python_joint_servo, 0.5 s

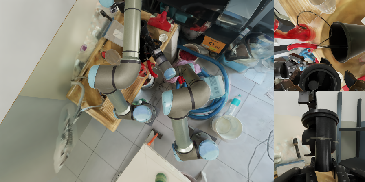R joints 128 -42 97 -235 -71 181, 487 434 453, 54 84 0, 84 -54 0, 32. L joints 113 -66 55 -62 -102 66, 501 524 569, -19 -29 -94, 62 70 -35, 88. Camera 108 74 1407, 1 26 -97, 45 -86 -23
right.servo_j([2.233, -0.736, 1.693, -4.097, -1.235, 3.151])
right.gripper.move(0.032)
left.servo_j([1.964, -1.153, 0.960, -1.082, -1.773, 1.156])
left.gripper.move(0.088)

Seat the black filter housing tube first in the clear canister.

right.gripper.move(0.000)
left.servo_j([1.952, -1.206, 1.109, -1.183, -1.777, 1.132])
left.gripper.move(0.086)
